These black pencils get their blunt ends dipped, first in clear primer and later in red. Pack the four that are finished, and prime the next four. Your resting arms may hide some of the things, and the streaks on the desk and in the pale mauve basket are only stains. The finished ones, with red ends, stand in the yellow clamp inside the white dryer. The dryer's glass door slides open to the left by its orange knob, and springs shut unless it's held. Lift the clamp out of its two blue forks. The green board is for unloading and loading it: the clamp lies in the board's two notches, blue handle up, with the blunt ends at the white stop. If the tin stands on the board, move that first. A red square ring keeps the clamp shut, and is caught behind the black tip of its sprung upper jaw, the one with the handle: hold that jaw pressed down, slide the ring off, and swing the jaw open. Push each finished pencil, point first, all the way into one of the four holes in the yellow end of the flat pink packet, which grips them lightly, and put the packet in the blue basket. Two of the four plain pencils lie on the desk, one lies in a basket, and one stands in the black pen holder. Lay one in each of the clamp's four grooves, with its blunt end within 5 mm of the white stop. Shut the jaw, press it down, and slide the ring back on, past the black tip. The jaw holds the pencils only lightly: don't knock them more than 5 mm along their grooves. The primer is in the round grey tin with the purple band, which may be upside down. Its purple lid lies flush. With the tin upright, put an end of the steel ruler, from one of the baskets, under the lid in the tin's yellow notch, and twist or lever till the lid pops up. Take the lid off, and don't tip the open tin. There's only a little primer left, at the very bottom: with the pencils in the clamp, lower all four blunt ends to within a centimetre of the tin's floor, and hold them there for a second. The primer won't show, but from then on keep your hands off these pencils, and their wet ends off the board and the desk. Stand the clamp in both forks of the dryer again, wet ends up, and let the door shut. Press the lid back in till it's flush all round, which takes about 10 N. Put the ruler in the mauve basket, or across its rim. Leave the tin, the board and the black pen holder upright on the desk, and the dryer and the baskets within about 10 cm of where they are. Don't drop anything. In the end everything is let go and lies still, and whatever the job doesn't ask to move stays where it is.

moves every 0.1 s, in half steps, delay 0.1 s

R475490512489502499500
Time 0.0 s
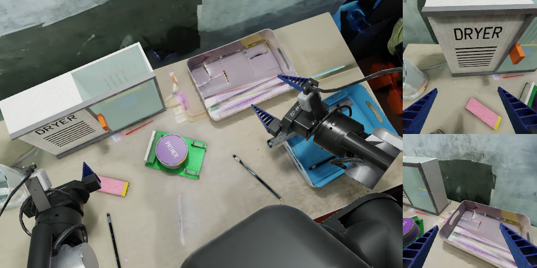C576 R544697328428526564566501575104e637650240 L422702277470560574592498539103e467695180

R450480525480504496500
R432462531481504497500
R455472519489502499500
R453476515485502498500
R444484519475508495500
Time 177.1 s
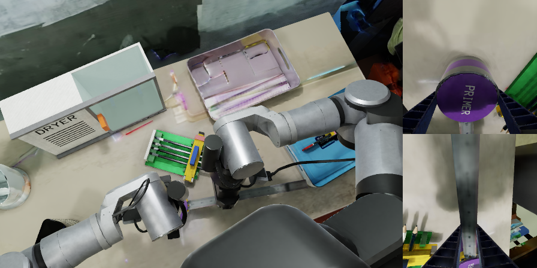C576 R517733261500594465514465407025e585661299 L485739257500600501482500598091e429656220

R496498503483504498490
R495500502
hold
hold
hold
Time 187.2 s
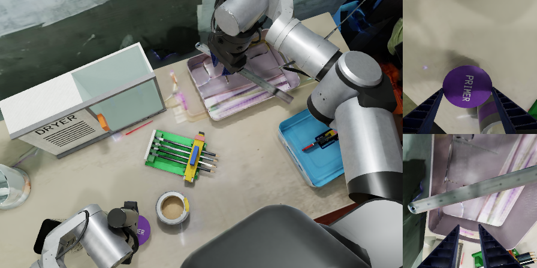C576 R517724350492600501567506426033e571646307 L460740241500600501506499600083e415649196

R479498431493480501500 L500528496
R482498429493480501500 L499524497e507522492
R480498432494480499500 L500522496e507522492
R480496432496480500500 L503514499499500497514
R479496427493480501500 L502506501499502497514
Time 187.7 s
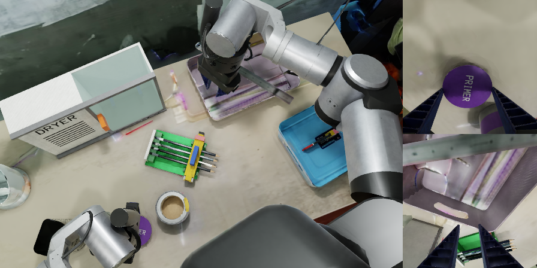C576 R512723333492600495579503438033e574648306 L460745241500600501506499600085e416653195

R481498430493480501500 L500502500500500500510
R480498432493480501500
R479498427493478501500
R480498429495480502500
R480496429495480502500
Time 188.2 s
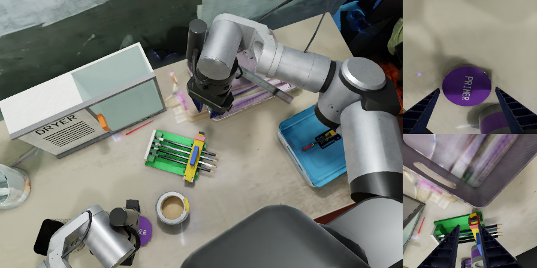C576 R508722318493599489587501451033e574650306 L460745241500600501506499600095e416653195

R481496430493480501500
R481498435493482501500
R488498459496488500500
R489496466497490501500
R489496466496490503500
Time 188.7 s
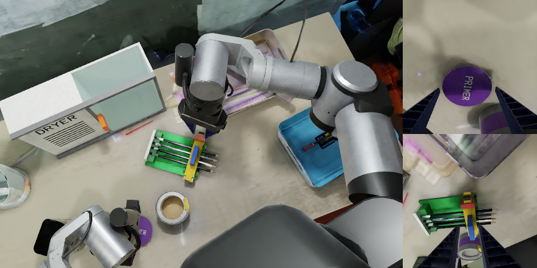C576 R504722304494599484593499464033e572652305 L460746241500600501506499600095e416653195

R488496464496490503500
R492498473497492501500e494490503
R495500477497494501500e494488506
R494498485500496500500
R494498485498496499500
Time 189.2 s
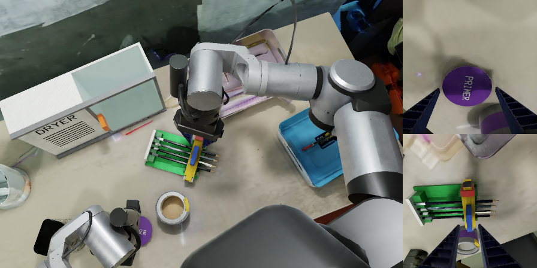C576 R502722297495598482595500470033e570651305 L460746241500600501506499600095e416653195

R494496485497494501500
R496498486
R494498485
R496498486497496501500
R498498492
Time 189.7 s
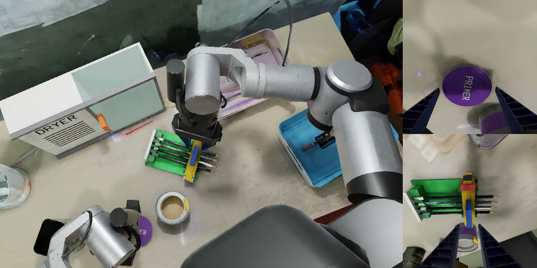C576 R501721295495598480596500472033e569651305 L460746241500600501506499600095e416653195

hold
hold
hold
hold
hold
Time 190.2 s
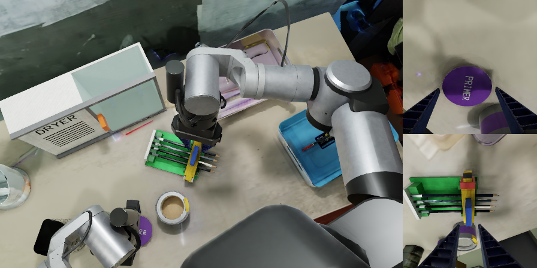C576 R501721294495598479596500474033e569652305 L460746241500600501506499600095e416652195

hold
R497514496 L501470503
R497530494 L502440505
R500542491501502498500 L498424515
R504528493 L498450512
R503520495 L498456515
R499518497 L500452516
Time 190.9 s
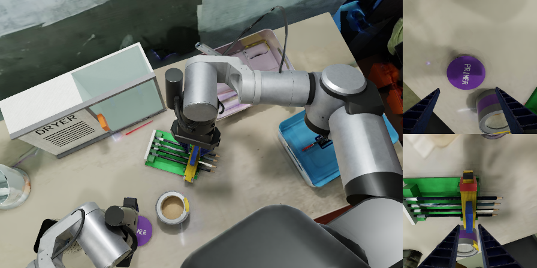C576 R500727293495598480596500473033e568654304 L460734241500600500506500600095e414647196

R502520496 L500450521
R502516496 L498460515e499492506
R502514496 L498468512e500496504
R502512496 L501474510
R503510499 L501484507
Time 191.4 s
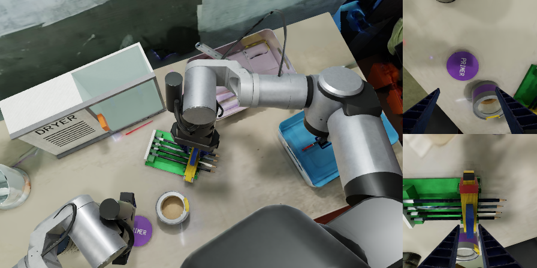C576 R500730292495598480596500473033e568655303 L461724244500600500506500600095e414644198

R503512499 L499492506
R501516498 L500496504
R502518496 L498496504
R502516496 L498496504
R502516496 L498498504
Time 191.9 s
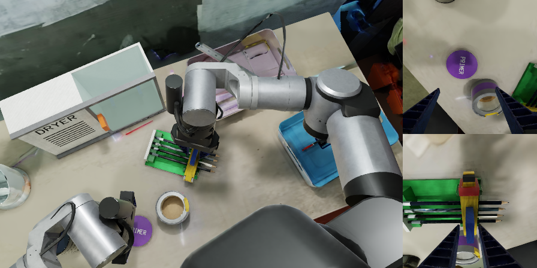C576 R500732292495598480596500473033e568656303 L461723244500600500506500600095e413643198

R502516496 L498498504
R502512496500500500467 L498498504
R503506499500500500467 L498498504
R503504499500500500481 L498498504
R503504499500500500489 L499498502
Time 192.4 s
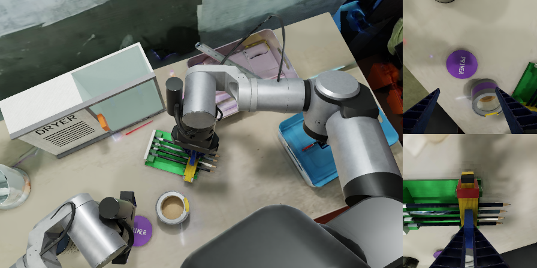C576 R500734291495598480596500473012e568657302 L461723245500600500506500600095e413643198

R503504499500500500489
R503504499500500500489
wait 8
R503486499 L496488511501498487509
R503470499 L490476522499494472509
R497444501504500509490 L478474527499490472505
R489428503510500519490 L479476525498490474500
R490446501509500516490 L487486516501494482500
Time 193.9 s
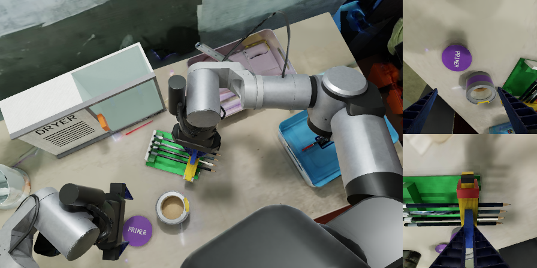C576 R500725291489598483596506473012e572654304 L459717249520598500503499600103e412640193

R482464499512498520490 L485484519502492480500
R471468502516498529490 L489478519499494472500
R466464504517498535490 L478474527499490470500
R467466502517498535490 L479474525499490470500
R467466502517496535490 L478476527499490470500
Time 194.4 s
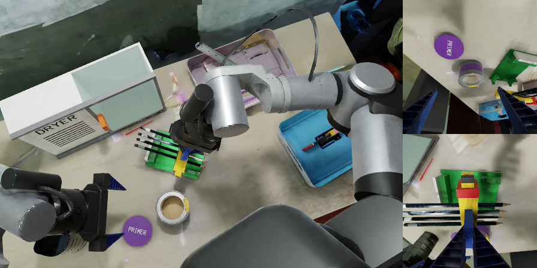C576 R492716292465594496592533477012e582653303 L456710254543590502497499600103e411640190

R468464500516496534490 L483476527499490470500
R467464502516498534490 L489488517498494483500
R467466502517498535490e539522478 L495498504
R468466500517498535490e539526476 L501502498
R469466499517498535490
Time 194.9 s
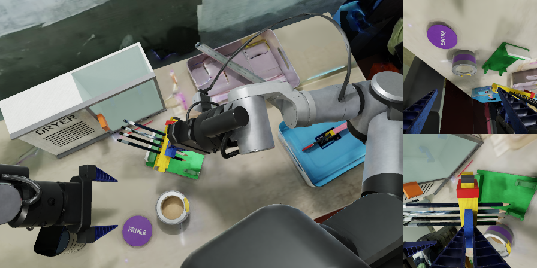C576 R484708293440580507579560486012e591654301 L454707258554584504493500600103e412642191

R484478500540466515490
R496494498563434494490
R497496501573424488490
R497496501570424489490
R499496502572424490490
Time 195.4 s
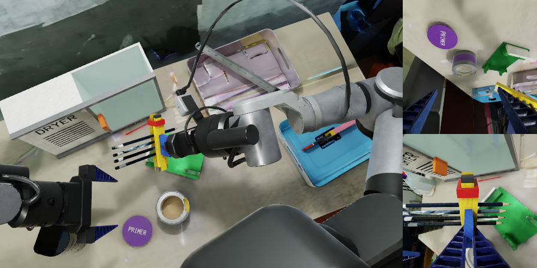C576 R482705293432572511563551559012e592650302 L454707258554584504493500600103e412642191

R499496502572424490490e483474514
R498498499573424488490e484478512
R498498499573426488490
R498496499572424490490
R500498500570424489490
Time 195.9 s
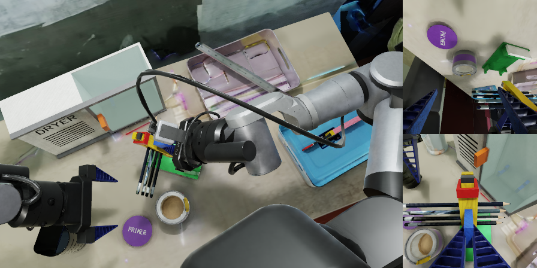C576 R481705293432572511511495599012e589644305 L454707258554584504493500600103e412642191

R489496503554460502490
R478494506535492519490
R480500498526500523490
R482500499524500522490
R481498497524498522490
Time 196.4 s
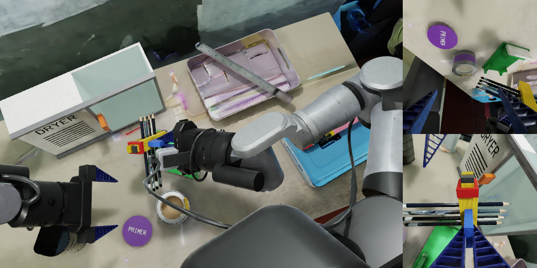C576 R476703295421556524493452587012e589650303 L454707258554584504493500600103e412642191

R485500494526498523490e522572460
R493500487527496522490e527566455
R499498481527492517490
R504494472528488515490
R507494467529488514490
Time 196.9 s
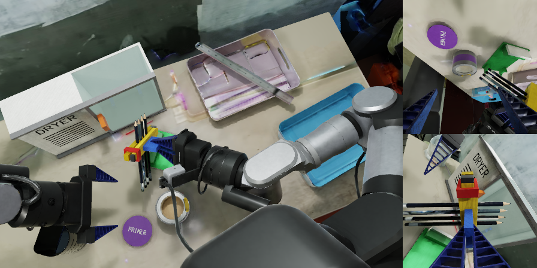C576 R474700292410532531499429571012e595663294 L454707258554584504493500600103e412642191

R512496461530486512490
R515492460530484512490
R521494457529484509490
R525494454531484506490e538508468
R525492450529482505490e539504471
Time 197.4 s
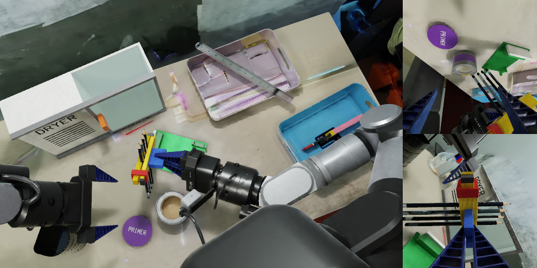C576 R477697283404515525499413550012e602667288 L454707258554584504493500600103e412642191

R526490453529482505490
R526488453531482506490
R527490447529482505490
R529492447529482505490
R527492451528482504490
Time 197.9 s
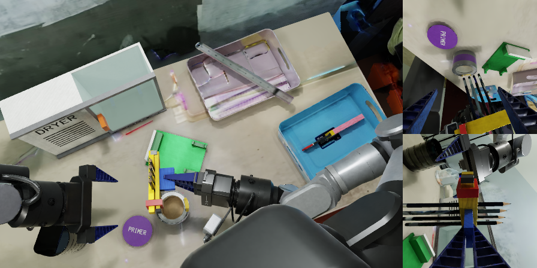C576 R484694270401505511498403523012e609666283 L454707258554584504493500600103e412642191

R516496470518488501490
R514498475515490502490
R514496471516490504490
R515500474514490503490
R511500481512492502490
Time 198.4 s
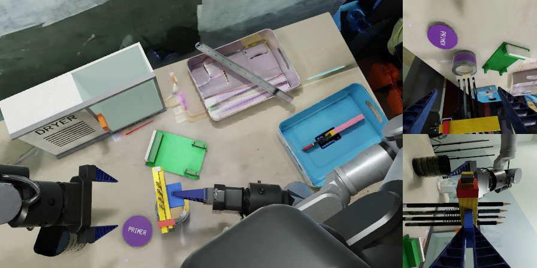C576 R488693261400501501499400506012e612663283 L454707258554584504493500600103e412642191

R505506491509496500490
R502510496
R501510498
R501508498
R501508498501498503490
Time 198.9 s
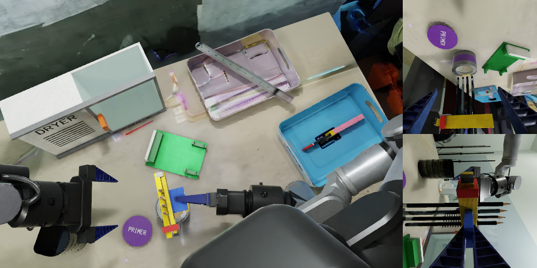C576 R489695259400501498499400501012e612663284 L454707258554584504493500600103e412642191

R501508498
R498506499
hold
hold
hold
